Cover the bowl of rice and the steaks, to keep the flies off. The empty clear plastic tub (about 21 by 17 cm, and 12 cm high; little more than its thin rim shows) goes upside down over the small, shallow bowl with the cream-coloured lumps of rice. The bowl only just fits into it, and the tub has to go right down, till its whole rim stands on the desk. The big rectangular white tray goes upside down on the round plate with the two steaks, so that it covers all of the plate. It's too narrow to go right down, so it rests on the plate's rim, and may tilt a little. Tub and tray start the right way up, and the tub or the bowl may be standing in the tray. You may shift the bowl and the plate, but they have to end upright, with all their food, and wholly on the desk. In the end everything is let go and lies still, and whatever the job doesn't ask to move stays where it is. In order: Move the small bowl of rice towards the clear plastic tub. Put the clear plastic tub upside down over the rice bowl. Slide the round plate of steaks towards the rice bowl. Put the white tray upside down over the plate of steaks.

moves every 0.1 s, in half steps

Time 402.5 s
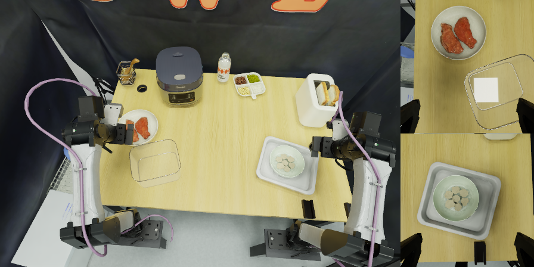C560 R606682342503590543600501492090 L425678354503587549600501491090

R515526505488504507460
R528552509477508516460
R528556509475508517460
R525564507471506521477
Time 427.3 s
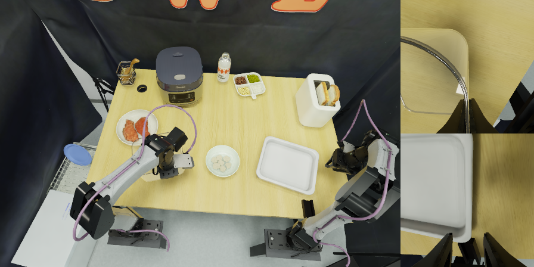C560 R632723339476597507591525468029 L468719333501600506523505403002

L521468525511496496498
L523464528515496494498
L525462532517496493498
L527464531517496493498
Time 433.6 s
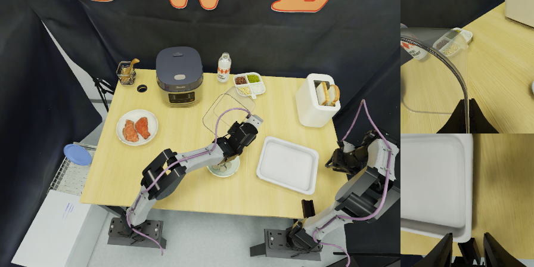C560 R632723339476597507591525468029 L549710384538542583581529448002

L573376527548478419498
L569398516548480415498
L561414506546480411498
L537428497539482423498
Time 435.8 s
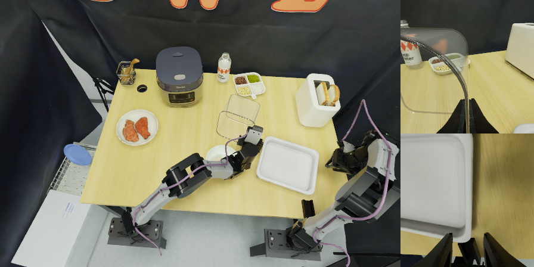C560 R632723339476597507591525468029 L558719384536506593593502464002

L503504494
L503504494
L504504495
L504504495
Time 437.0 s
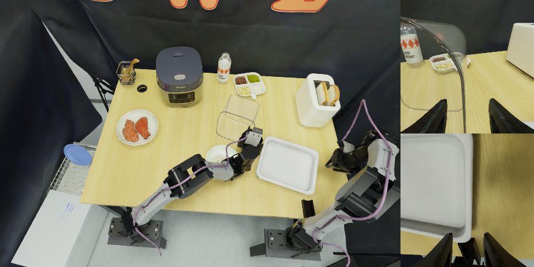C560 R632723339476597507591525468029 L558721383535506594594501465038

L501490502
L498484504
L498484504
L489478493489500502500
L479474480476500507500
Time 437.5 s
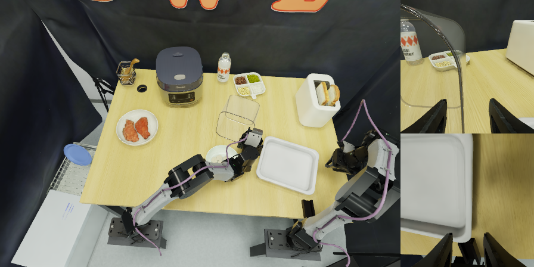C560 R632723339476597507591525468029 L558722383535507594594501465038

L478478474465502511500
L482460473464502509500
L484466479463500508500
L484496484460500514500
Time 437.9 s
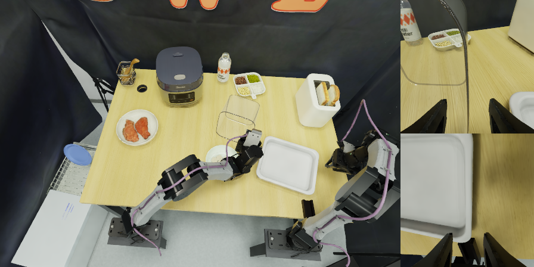C560 R632723339476597507591525468029 L556725378533526591594502465038

L490494490458500515500
L494476494459500512500
L495450499458500508500
L491440501460500507500
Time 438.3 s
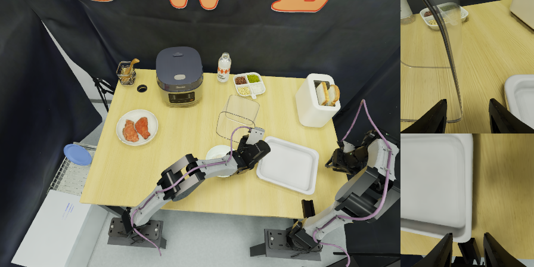C560 R632723339476597507591525468029 L558727376531548582593501464038

L485452506458500511500
L479470512457498513500
L477490516465498515500
L475516512471498517500
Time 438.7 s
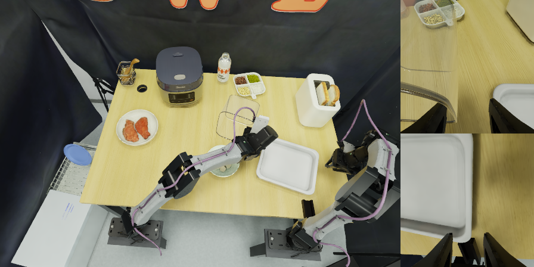C560 R632723339476597507591525468029 L560718379531559575593496465038

L473530506476500518500
L478516510481500515500
L483494514486500508500
L484480516491500505500
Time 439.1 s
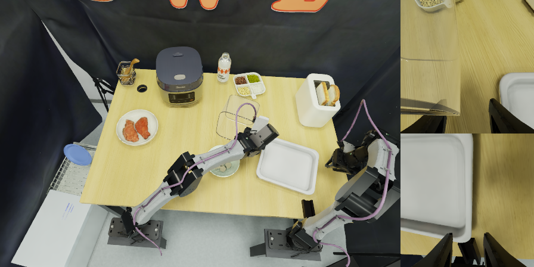C560 R632723339476597507591525468029 L559723379527567569593500464038

L480480514495498503500
L481486511
L483488510
L485486511
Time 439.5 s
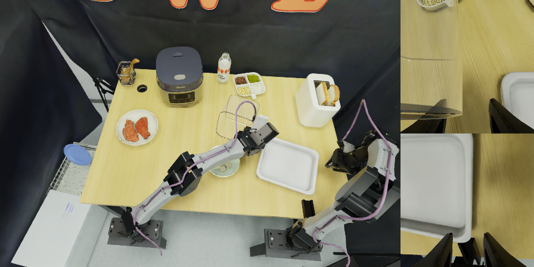C560 R632723339476597507591525468029 L559723379526568568593500464039

L487484510
L488482511
L488480511
L488482511
L488482511
L488480511
L488480511
L488480511
L488480511
L488482511
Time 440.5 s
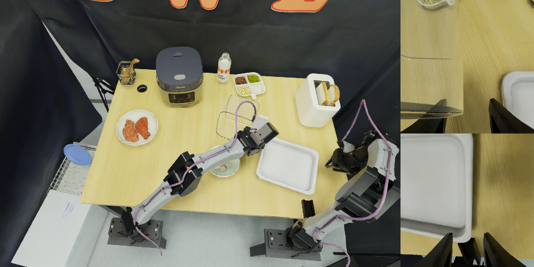C560 R632723339476597507591525468029 L558723380525569568593501464039

L488482511
L492484509
L496484505
L498484504
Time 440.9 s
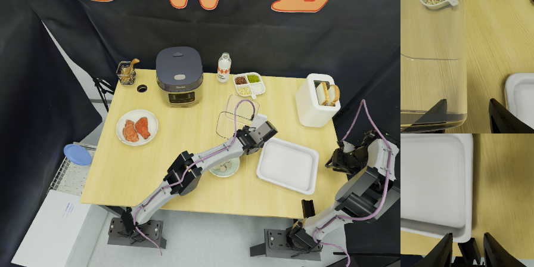C560 R632723339476597507591525468029 L557723381525569568594501465039

L498484504
L497486502
L497486502
L497486502
L498486504
L498486504
L498486504501500497461
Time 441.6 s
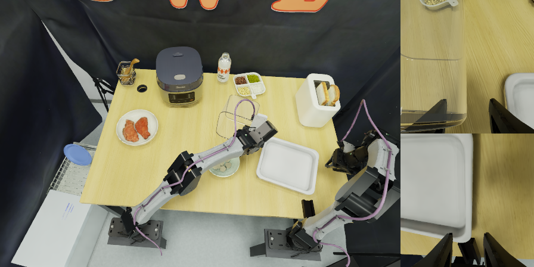C560 R632723339476597507591525468029 L557722381525569568594501465039

L498486504501500497461
L497488502501500497483
L498488501
L498488501
L498488501
L496480498507500496498
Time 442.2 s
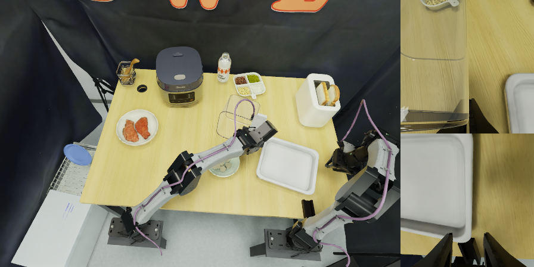C560 R632723339476597507591525468029 L557722381525569568594501465002

L493472492512500493498
L490466483519498489498
L488460475527498487498
L482460469533496486498
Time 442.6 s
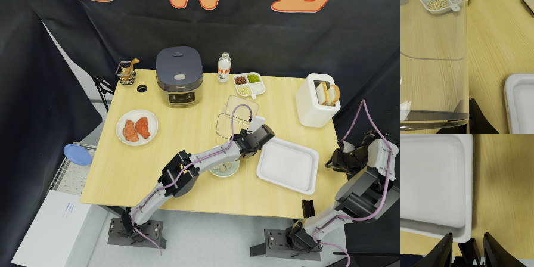C560 R632723339476597507591525468029 L555722378528563572594499465002

L483460462537496484498
L481460455538496483498
L482460453539498480498
L481466451539498480498
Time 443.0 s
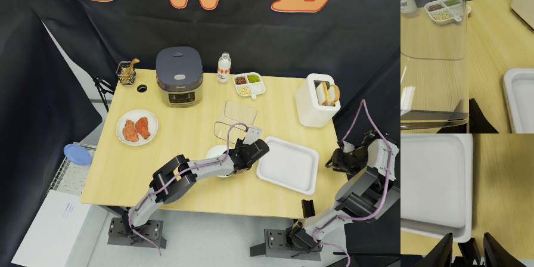C560 R632723339476597507591525468029 L552722371531550581594499465002

L481470451537500481498
L481470451536498479498
L480470449536500479498
L479474447535500480498
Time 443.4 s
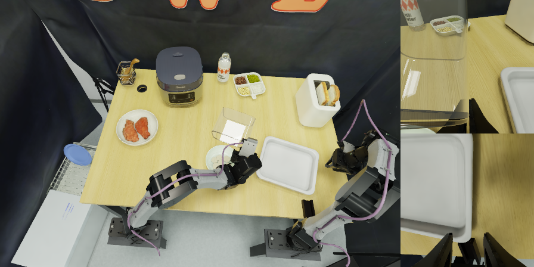C560 R632723339476597507591525468029 L549723364534535587593499464002

L479476447533500481498
L480478449533500481498
L481478451531500482498
L482482457533500481498
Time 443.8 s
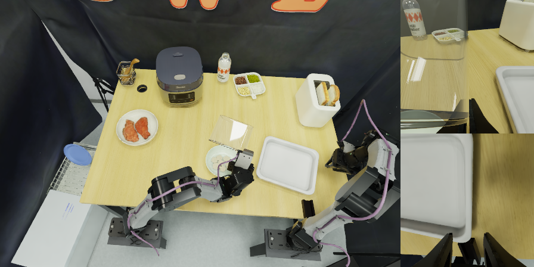C560 R632723339476597507591525468029 L546725355538519591593498462002

L485484465531500482498
L488482475525498483498
L488484479520498486498
L489486481517500490498
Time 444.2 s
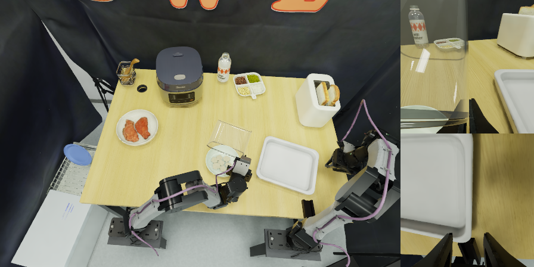C560 R632723339476597507591525468029 L545726353538509592593497462002

L489490481514500492498
L490492483513500495498
L490496483511500496498
L489500481512500497498
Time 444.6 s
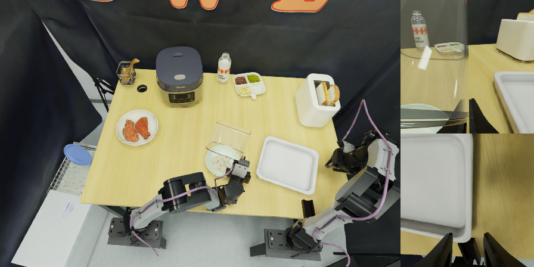C560 R632723339476597507591525468029 L544727351538504592592496462002

L490498483511502498498
L491498484509502499498
L493496488
L494494490
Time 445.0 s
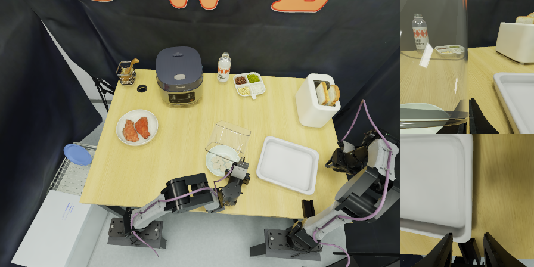C560 R632723339476597507591525468029 L544728350538500592592496462002

L494494490
L494494490
L494494490
L494494490
L494494490
L496494493
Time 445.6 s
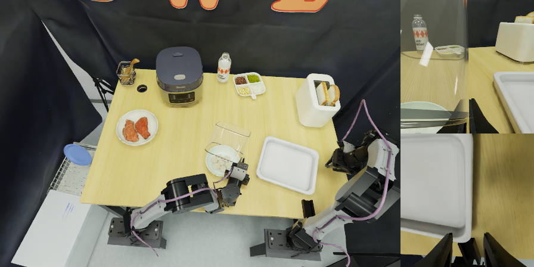C560 R632723339476597507591525468029 L543728349539500592592497461002

L498492497
L499492498
L500492500
L500492500
L500492500
L500492500
L500492500
L500492500
L500492500
L494484490500500500540
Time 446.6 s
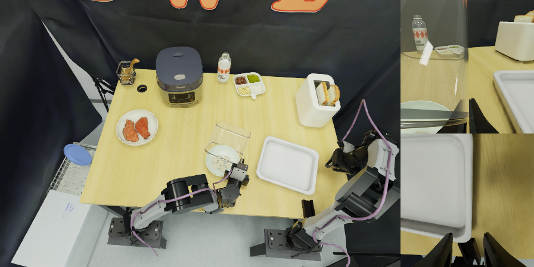C560 R632723339476597507591525468029 L543728349539500592592498461002

L489478476498502501540
L482484460495504503539
L481486451491504501514
L484502452491502501507
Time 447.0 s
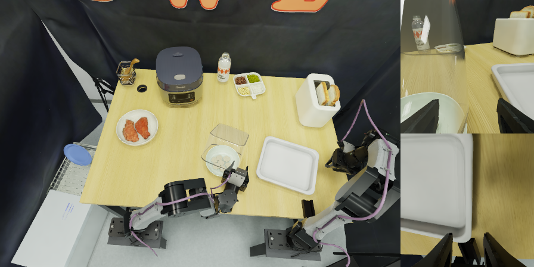C560 R632723339476597507591525468029 L540728343541502591591502459053

L486512460492500498500
L486522467492498498500
L487516482491496496500
L489516488493496495500
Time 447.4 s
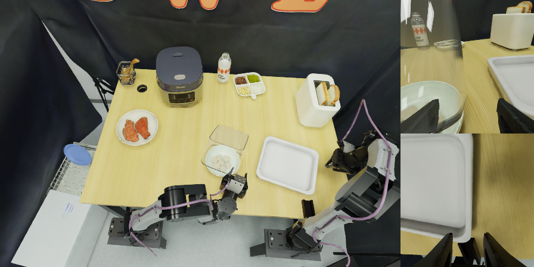C560 R632723339476597507591525468029 L539730337542504591591503458053

L488518491493496495500
L489522488492498498500
L489524488492498498500
L490524490492498498500
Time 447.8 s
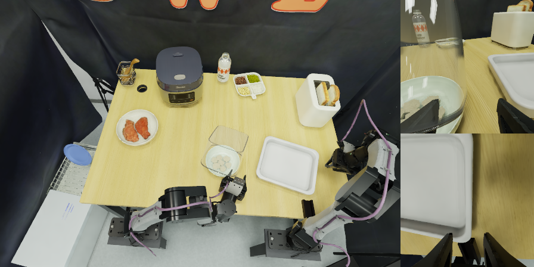C560 R632723339476597507591525468029 L538731335541505591591502459053

L490526490492498498500
L490528490493498500500
L491526492493498500500
L493524495493498500500
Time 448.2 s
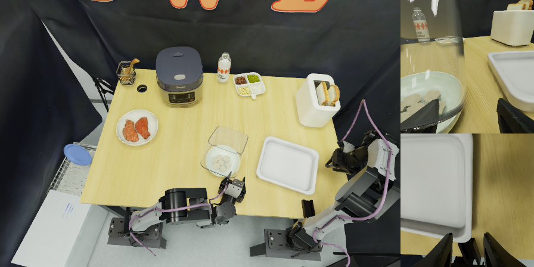C560 R632723339476597507591525468029 L537732333541505591591502459053

L495522499493498500500
L494520501494498501500
L496520500
L494520501
L494520501
L496520500
L496520500
L495520503
L497520502
L497520502
L495520503
L497520502
L486528487494502501500
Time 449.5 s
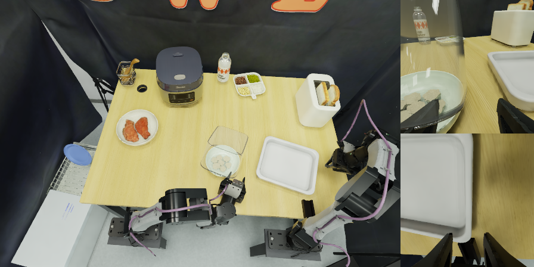C560 R632723339476597507591525468029 L537732333541506591591501459053

L477538472492504502500
L472546459489504502500
L474544455487504498500
L478544462486500496500
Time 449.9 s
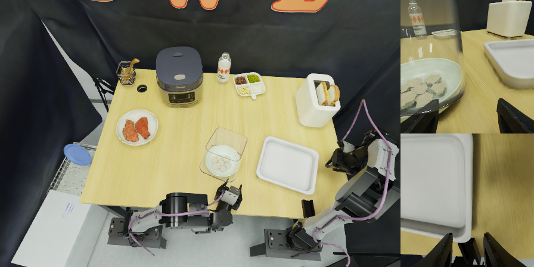C560 R632723339476597507591525468029 L534737325545509589589502455053

L477548472484496500500
L479548480483494503500
L478548485483494507500
L479538491485494506500
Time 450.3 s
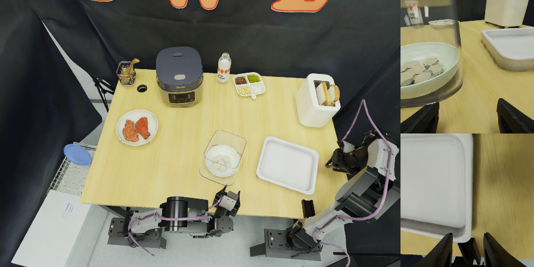C560 R632723339476597507591525468029 L532742321546514588589501454053

L479528496487492505500
L482516497488492503500
L485506497488492500500
L484498493490492499500
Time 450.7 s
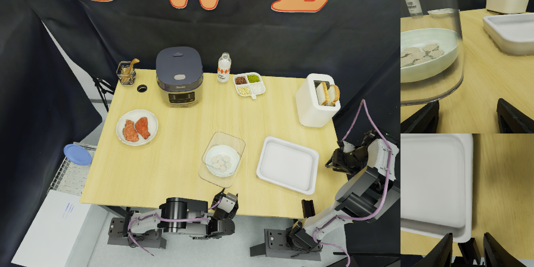C560 R632723339476597507591525468029 L531747319544521587589503454053

L484496488492494498500
L480498486495494499500
L478498485496494500500
L474502483497494502500
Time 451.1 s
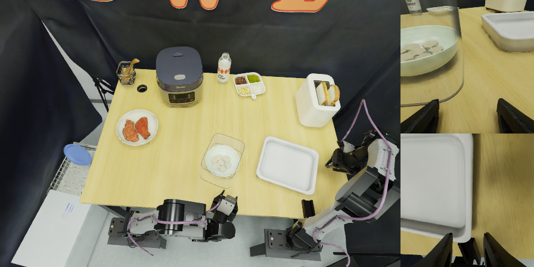C560 R632723339476597507591525468029 L530747316545523586589502454053

L473502481497494502500
L471500477497492499500
L469498474497492499500
L470480476499492498500
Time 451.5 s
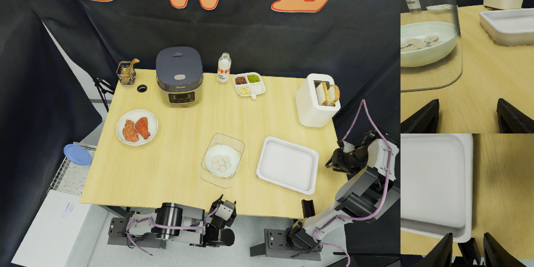C560 R632723339476597507591525468029 L528747311545524586588502453053

L469462478499492498500
L474440487498490497500
L475428493498490497500
L476452502500490500500
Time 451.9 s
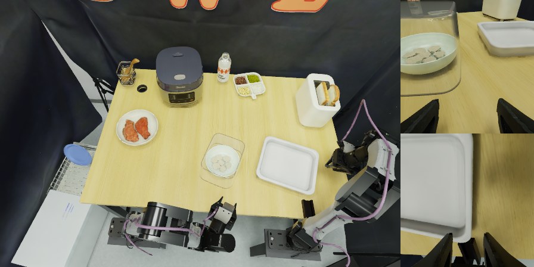C560 R632723339476597507591525468029 L527737308546522586588497453053

L478480506500492504500
L479506507501492509500
L481508506500494507500
L485504506500494504500
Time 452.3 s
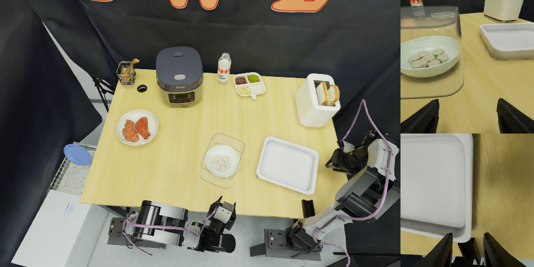C560 R632723339476597507591525468029 L526736308545523586589499454053

L487502505501494502500
L487502505501494502500
L487502505501494502500
L487502505501494502500
L487502505499494503500
L487502505
L489502504
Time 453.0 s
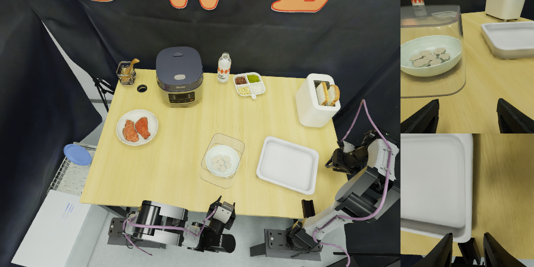C560 R632723339476597507591525468029 L525737308544523587589500455053

L491498505
L493496504
L493496504
L493496504
L493496504
L495496503
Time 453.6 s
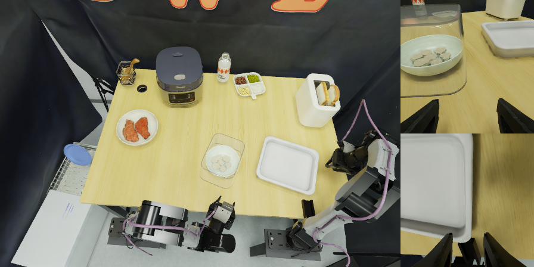C560 R632723339476597507591525468029 L525737308544524587589501455053

L495496503
L495494503
L497494502
L498492501
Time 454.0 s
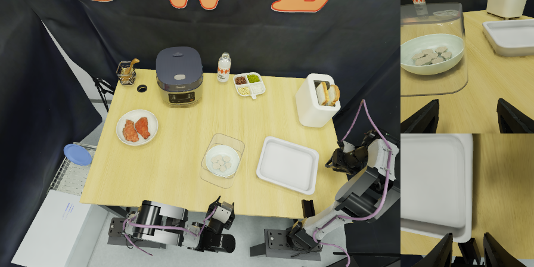C560 R632723339476597507591525468029 L524737308543524587590501455053

L498492501
L514454508509488504474
L531416514519480510474
L542384524522474515485
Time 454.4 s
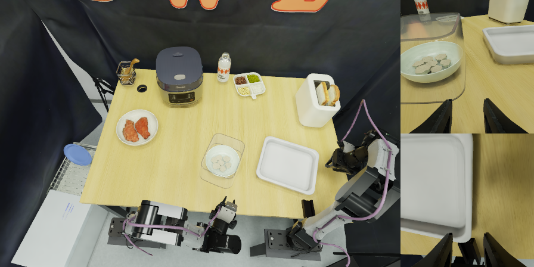C560 R632723339476597507591525468029 L529731308539520590591502459028

L530376536526472525500
L509394564522468538500
L495412588516466548500
L484434597507470549500
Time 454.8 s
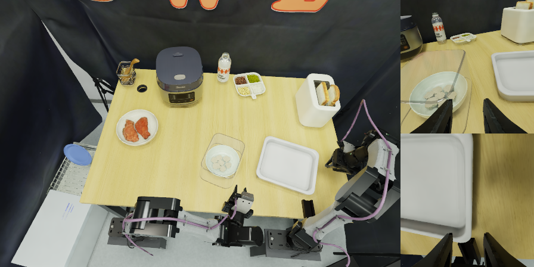C560 R632723339476597507591525468029 L536713317524516596596512474028

L476452595501474546500
L472470588496478546500
L478484561495486535500
L479492560488488532500
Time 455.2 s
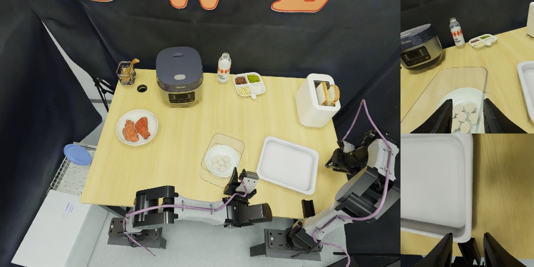C560 R632723339476597507591525468029 L534705329510517598596524486028

L476504567485488534500
L477502580480486534500
L478508570482488529500
L473518566478488531500
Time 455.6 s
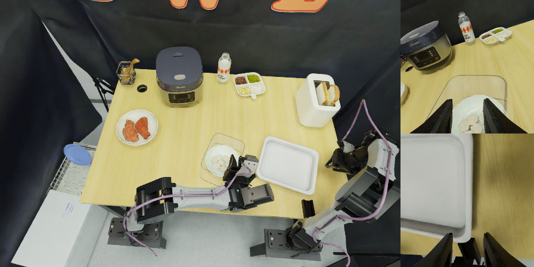C560 R632723339476597507591525468029 L531701342499524597594532492028

L468524565474490531500
L462522575471486530500
L464520562475488526500
L460524560474488527500
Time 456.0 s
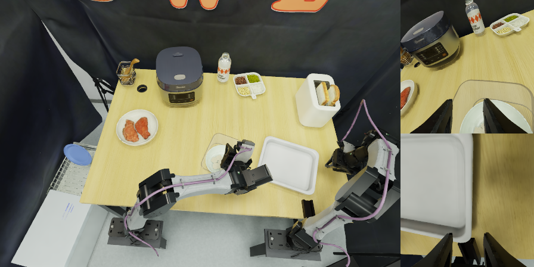C560 R632723339476597507591525468029 L527700353490533594592539496028

L457528557469490527500
L450528566467488526500
L455526551472490523500
L450528549471490521500
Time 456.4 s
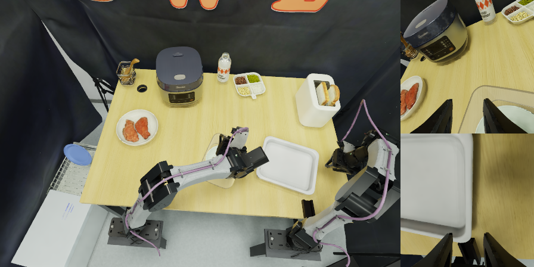C560 R632723339476597507591525468029 L521701363481542589589545498028

L447530549468490521500
L442532556463488519500
L450528545470490515500
L443530542467488514500
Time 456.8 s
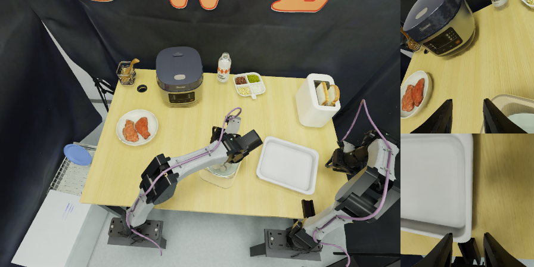C560 R632723339476597507591525468029 L513702373473551582588548499028

L440534537462490515500
L436534546460488514500
L443532533468490512500
L436536530465490511500
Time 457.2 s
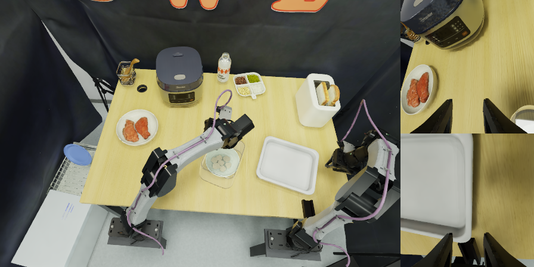C560 R632723339476597507591525468029 L505703381467560573587549499028

L434538526462490510500
L428538535458488508500
L441534525467490507500
L433538520465490507500
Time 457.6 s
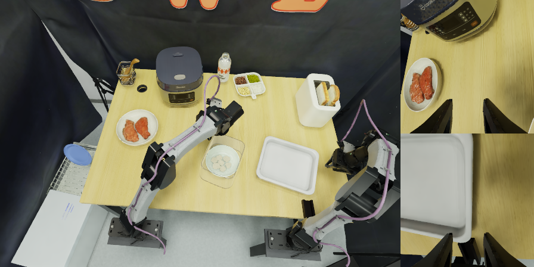C560 R632723339476597507591525468029 L496705388463568563587549498028

L431540517461490504500
L426542524459490501500
L436536516466490501500
L430540510463490500500
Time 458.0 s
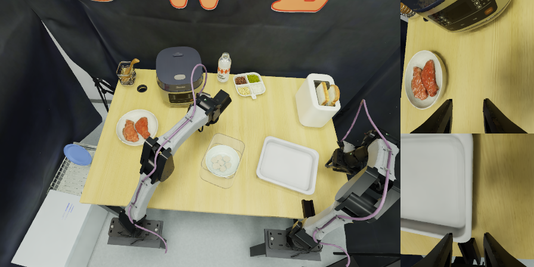C560 R632723339476597507591525468029 L486708393460576552588547498028

L431542508461492497500
L425544511459490493500
L436540505464492498500
L429544501463490496500
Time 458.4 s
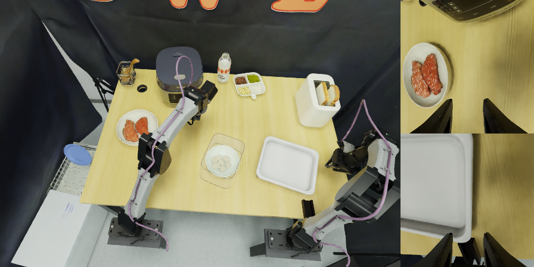C560 R632723339476597507591525468029 L477711398461582541590544497028

L430548494461492492500
L424552495459490489500
L434544494466492492500
L432548490466492492500
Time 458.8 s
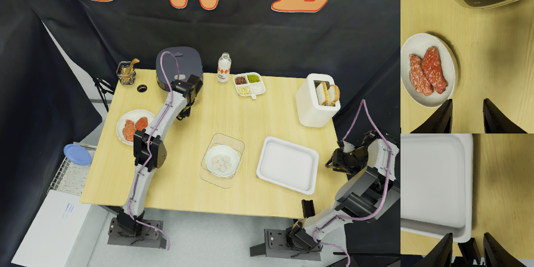C560 R632723339476597507591525468029 L465715401463589528592539498028

L433554481463494491500
L435556480462494490500
L441556478465492490500
L452558477468494493500
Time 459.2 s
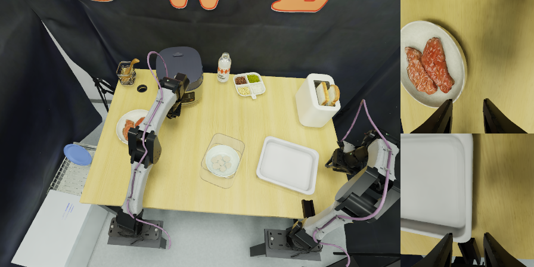C560 R632723339476597507591525468029 L455721401466593516594535497028

L469552474474498494500
L478548474477500497500
L484544477482500497500
L487530482486498496500
